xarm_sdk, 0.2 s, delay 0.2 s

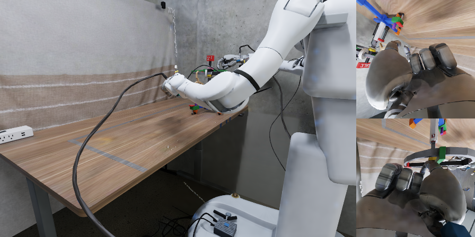R 473 -439 296, 41 49 -77, -90 10 -42, 0, tips -41 -157 227, -41 -161 226, -20 -142 134, 1 -143 131, 21 -149 123. L 563 -62 180, -10 -75 -65, 99 -14 1, 11, tips -61 154 216, -61 173 216, -32 149 122, -11 151 120, 9 157 112. Camera -16 916 329, 50 -82 -27, -85 -52 0
right.set_servo_cartesian([472.6, -439.1, 296.0, -151.4, 29.2, -81.7])
right.set_gripper_position(0)
right.move_thumb(-41.0, -157.5, 226.8)
right.move_index(-41.0, -160.6, 226.0)
right.move_middle(-19.9, -142.3, 134.2)
right.move_ring(1.2, -142.9, 130.8)
right.move_little(20.9, -148.7, 123.5)
left.set_servo_cartesian([562.9, -61.7, 179.7, 179.2, 49.5, 81.1])
left.set_gripper_position(100)
left.move_thumb(-61.1, 154.4, 216.0)
left.move_index(-60.6, 172.9, 216.2)
left.move_middle(-31.6, 148.8, 122.2)
left.move_ring(-10.7, 150.6, 119.7)
left.move_little(9.0, 156.5, 112.4)

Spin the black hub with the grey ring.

right.set_servo_cartesian([461.5, -432.9, 295.3, -149.4, 28.9, -80.7])
right.move_thumb(-41.2, -157.2, 227.0)
right.move_index(-40.9, -160.5, 226.0)
left.set_servo_cartesian([562.9, -61.7, 179.7, 179.3, 49.5, 81.2])
left.set_gripper_position(116)
left.move_thumb(-61.1, 154.5, 215.9)
left.move_index(-60.6, 172.8, 216.2)
